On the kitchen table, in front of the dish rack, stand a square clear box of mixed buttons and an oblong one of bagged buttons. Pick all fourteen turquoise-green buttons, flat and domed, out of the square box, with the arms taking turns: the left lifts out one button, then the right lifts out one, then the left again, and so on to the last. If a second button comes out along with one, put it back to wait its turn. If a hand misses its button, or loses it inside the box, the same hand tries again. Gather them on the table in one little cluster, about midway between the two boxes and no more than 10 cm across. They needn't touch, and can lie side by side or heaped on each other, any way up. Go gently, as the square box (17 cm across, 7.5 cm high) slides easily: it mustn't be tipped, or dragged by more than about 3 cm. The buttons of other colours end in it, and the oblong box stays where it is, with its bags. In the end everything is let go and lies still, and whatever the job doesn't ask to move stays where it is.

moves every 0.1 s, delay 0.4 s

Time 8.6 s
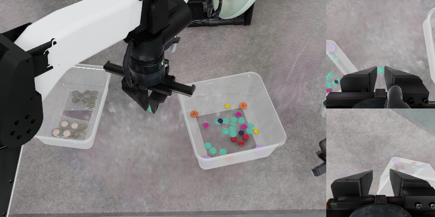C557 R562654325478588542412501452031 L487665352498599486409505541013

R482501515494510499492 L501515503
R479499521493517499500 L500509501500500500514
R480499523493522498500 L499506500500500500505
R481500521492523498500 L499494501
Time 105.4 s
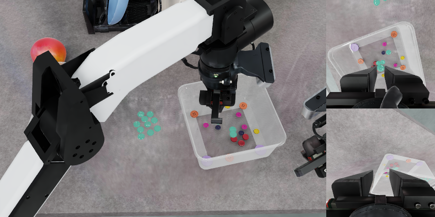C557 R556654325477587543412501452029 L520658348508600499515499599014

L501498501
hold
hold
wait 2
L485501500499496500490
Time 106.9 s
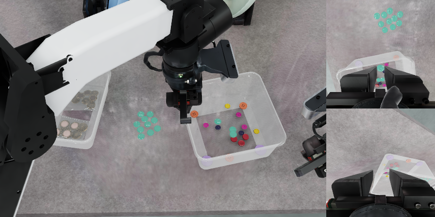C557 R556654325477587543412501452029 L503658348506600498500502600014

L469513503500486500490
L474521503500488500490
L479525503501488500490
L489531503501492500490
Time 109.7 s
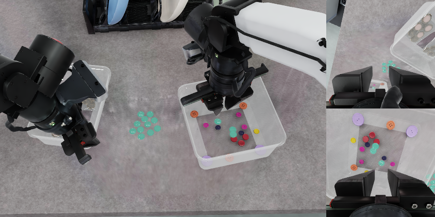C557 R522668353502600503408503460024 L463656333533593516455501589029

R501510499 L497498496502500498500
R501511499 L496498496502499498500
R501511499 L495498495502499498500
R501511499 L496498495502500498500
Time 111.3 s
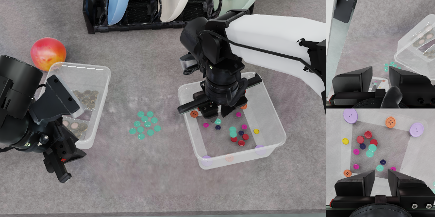C557 R521676354502600502408503460024 L459655327540589521453501588029

R500503501
R500507501
R500509501
R500509501
R500506501
R500504501
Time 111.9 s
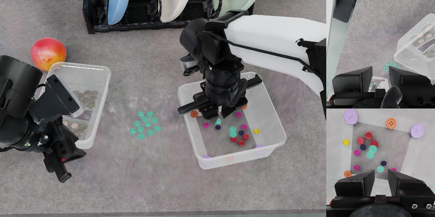C557 R521676354503600502408504460024 L459655327540589521453500588029

R501503500500500500485
R501502500500500500485
R501501500500500500492
R501501500500500500495
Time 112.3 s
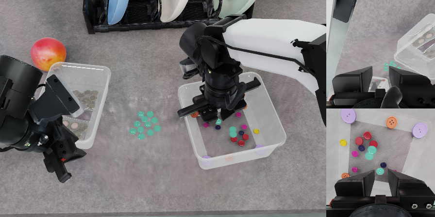C557 R521679354503600502408504460024 L459655327540589521453500588029

R501501500500500500495
R501501500500500500495
R500489500
R500477500
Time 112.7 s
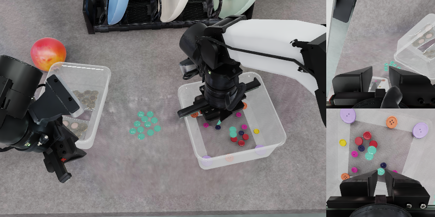C557 R521679354503600502408504460014 L459655327540589521453500588029

R496458500
R491446499
R487451497
R486461494
R493479495
R498492496
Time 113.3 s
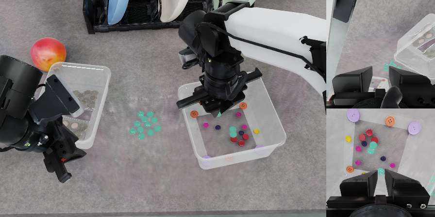C557 R520670355503600503408504461014 L459655327540589521453500588029

R500499498
hold
R499498499
R499498499
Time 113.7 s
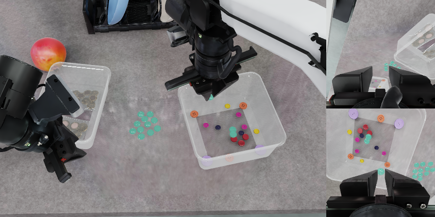C557 R516657354503600503408504460014 L459655327540589521453500588029

R499498500
R499498500
hold
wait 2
R486500495
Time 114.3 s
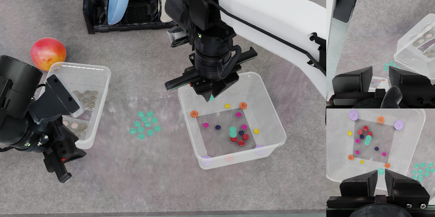C557 R516657354503600502408504461014 L459655327540589521453500588029

R472500490
R471500489
R471502489
R469504489
R467506488
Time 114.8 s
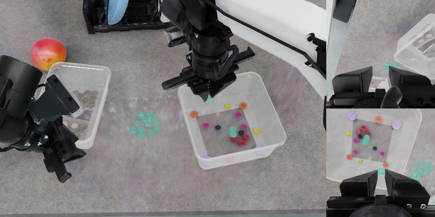C557 R512657353503600502408504460014 L459655327540589521453500588029

R469511489
R471516490
R475524491
R478528494
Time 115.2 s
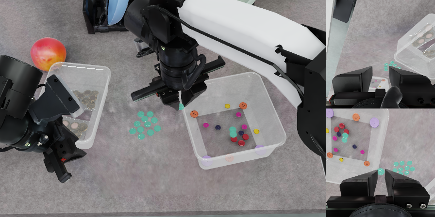C557 R500657349503600503409504460014 L459655327540589521453500588029

R485534498
R491539498
R495535500
R496524501
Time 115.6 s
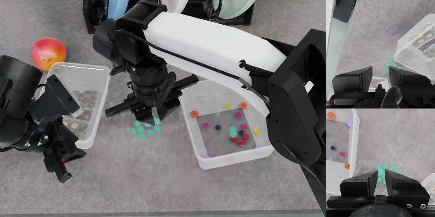C557 R489664345504600502409505460014 L459655327540589521453500588029

R497516501
R499509500500500501514
R500506499
R500494499
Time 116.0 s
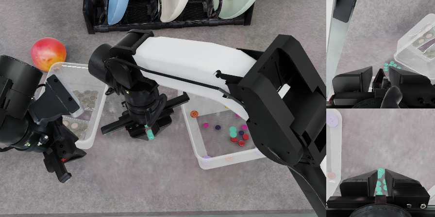C557 R487676344504600502408505460014 L459655327540589521453500588029

R500483500499500500492
R504471498500500500491
R509464497501500501494
R511462497502500501500
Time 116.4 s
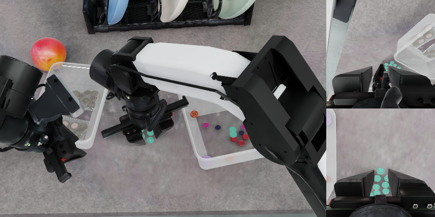C557 R486679344504600502408504460025 L459655327540589521453500588029

R508476499
R516482497503499501512
R525481495505498502512
R521482498505498502508
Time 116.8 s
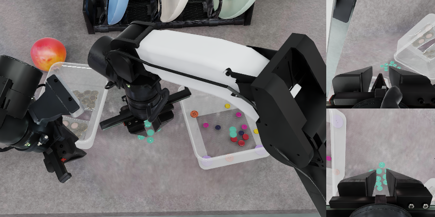C557 R487670343503600503408504461018 L459655327540589521453500588029

R523487498507498503500 L508500502500498500493
R530494494507498503500 L516500504499497500493
R534491494508498503500 L519500506498495501495
R533493496509497504500 L525499510497492502500
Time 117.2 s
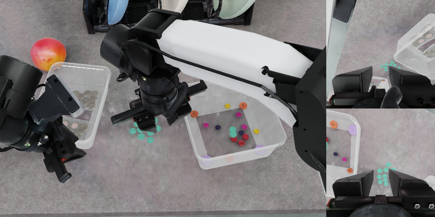C557 R493661341501600505408503461028 L459655327540589521453500588029

R534497495509497504500 L532499512496490503500
R534499495509497505500 L534498512496489503500
R533498495510497505500 L534499512495487504500
R533498494510496505500 L534499512494486504500
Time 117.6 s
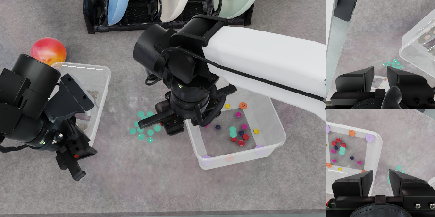C557 R505656337496599514409502459029 L465655328539590520451502587023

R533498494510497505500 L533500511493486505500
R533498494509497504500 L533501510493485505500
R533498494509497504500 L533502510493485506500
R532498494508496504500 L532502510493485506500
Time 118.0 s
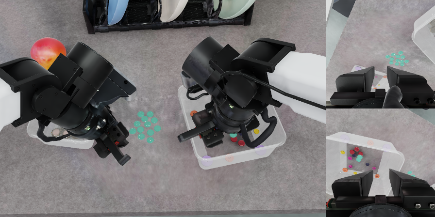C557 R519656333490597524410501457029 L478655332533593518442505581022

R527498494507496504500 L532501509493485506500
R522499495506496503500 L532502509493485506500
R519499495505497503500 L531502509493486506500
R515499496504497502500 L530504509493486507500
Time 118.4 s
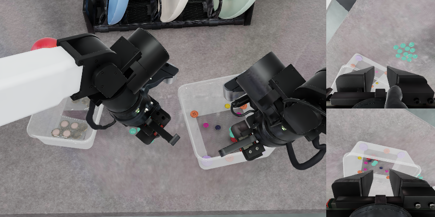C557 R533655330484593533411501455029 L493655336526596513429509570022

R512499496503497502500 L531506509493486507500
R511499497502497502500 L530508507493487507500
R509499497502498501500 L528513507493488507500
R506500497502498501500 L526516506493488507500
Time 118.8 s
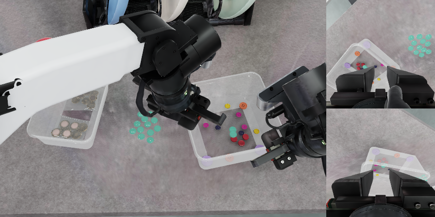C557 R542655328481590539411501454029 L505655340520598509420511558022

R506500497 L523524504494489506500
R507499498502498502500 L517528502495491504500
R505499498502498501500 L512524502497493503500
R502499499 L507521502498495503500
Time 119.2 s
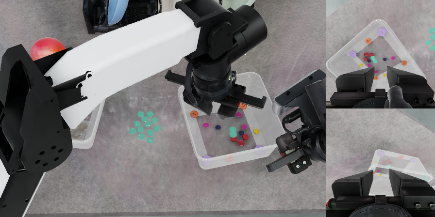C557 R547655326479589541412501453029 L519657344514599503411511545022

R501500500 L503520501499497503500
R501500500 L501520500499498503500
L502518501500499503500
L501515501500499503500
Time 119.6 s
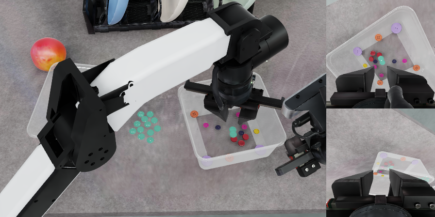C557 R550655325479588542412501453029 L528665346511599498407511534022

L500513500
L499511500
L499513500500500503500
L499513500499500503500
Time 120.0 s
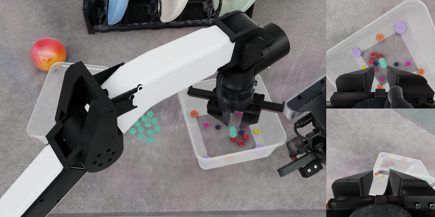C557 R550655325479588542412502452029 L529670346510599497406510532022

L498512500499500503500
L497509500500500503500
L497506500
L498506500
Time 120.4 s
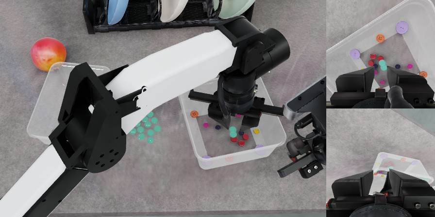C557 R550655325478588542413501452029 L530674346509600496406510531022

L497506500
L497505501
L497505501
L498503501
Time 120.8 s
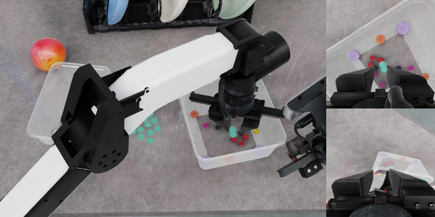C557 R550655325478588542413501451029 L530675346508600496406509531022

L498503500
L499502500
hold
hold
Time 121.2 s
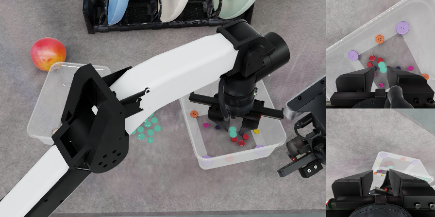C557 R550655325478588543413501451029 L529676346507600496405508531022

hold
hold
L500501500
L501502500
